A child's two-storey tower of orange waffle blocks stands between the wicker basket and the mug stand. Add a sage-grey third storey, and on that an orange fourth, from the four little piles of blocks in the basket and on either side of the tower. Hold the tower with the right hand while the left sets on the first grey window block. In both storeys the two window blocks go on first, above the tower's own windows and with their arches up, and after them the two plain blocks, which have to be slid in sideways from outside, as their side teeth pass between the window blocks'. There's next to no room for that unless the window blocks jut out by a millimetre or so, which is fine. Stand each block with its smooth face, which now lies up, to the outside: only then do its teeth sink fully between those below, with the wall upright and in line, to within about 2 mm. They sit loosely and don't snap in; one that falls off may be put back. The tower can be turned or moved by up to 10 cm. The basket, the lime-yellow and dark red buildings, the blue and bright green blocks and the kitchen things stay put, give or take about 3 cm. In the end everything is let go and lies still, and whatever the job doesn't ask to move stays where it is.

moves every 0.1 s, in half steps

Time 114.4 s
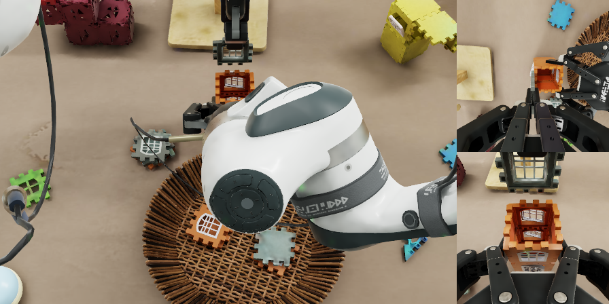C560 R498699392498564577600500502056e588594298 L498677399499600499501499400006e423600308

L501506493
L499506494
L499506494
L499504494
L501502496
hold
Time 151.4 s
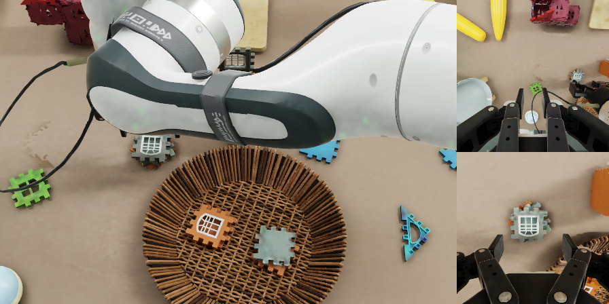C560 R469702379502600499600498496072e561612308 L420642399500600500600500501028e403582281

R488564508
R484558510
R483552512
R481540513505500504500
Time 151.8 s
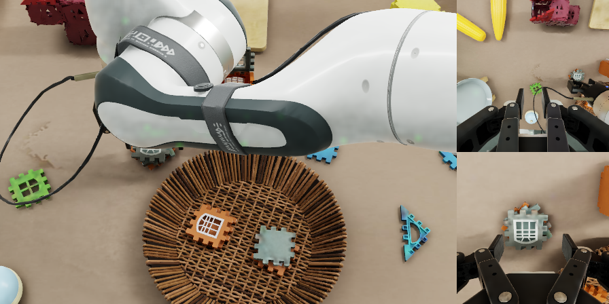C560 R470709379502600498600498496072e561613309 L420642399500600500600500501028e403582281

R481530513505500504500
R481522513505500504500
R481516513505502504500
R481514513505502504500
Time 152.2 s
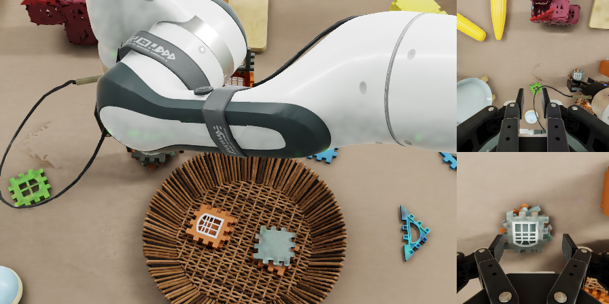C560 R470711379502600498600498496072e561614310 L420642398499600500600501501028e403582281

R481512513505502504500
R481512513505502504500
R483512512
R488510508503502503460
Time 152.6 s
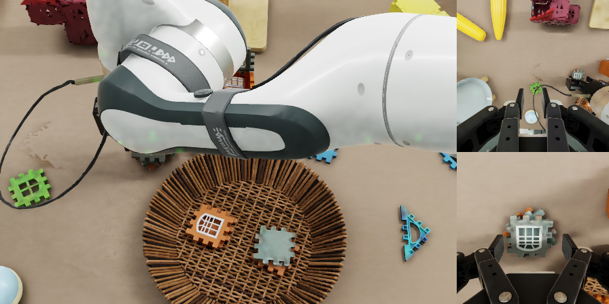C560 R468712380501600499600499496072e561614310 L420641398499600500600501501028e403582281

R491506505502502501460
R493500505503502500460
R495496503501502498460
R499498502501500498460
